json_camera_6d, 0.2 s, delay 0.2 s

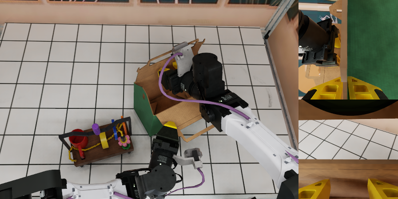R 61 -94 767, -50 -47 73, 85 -44 29, 40. L 59 73 708, 27 -84 48, -3 49 87, 3. Camera 859, 5 -44 -90
{"right": {"position": [0.061, -0.094, 0.767], "rotation": [-0.185, -0.766, -0.615, 0.848, -0.441, 0.294], "gripper": 0.040}, "left": {"position": [0.059, 0.073, 0.708], "rotation": [0.963, 0.247, -0.107, -0.029, 0.492, 0.870], "gripper": 0.003}}

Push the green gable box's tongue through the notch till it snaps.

{"right": {"position": [0.062, -0.116, 0.745], "rotation": [-0.153, -0.713, -0.684, 0.868, -0.428, 0.252], "gripper": 0.040}, "left": {"position": [0.059, 0.073, 0.708], "rotation": [0.963, 0.247, -0.107, -0.029, 0.491, 0.870], "gripper": 0.000}}
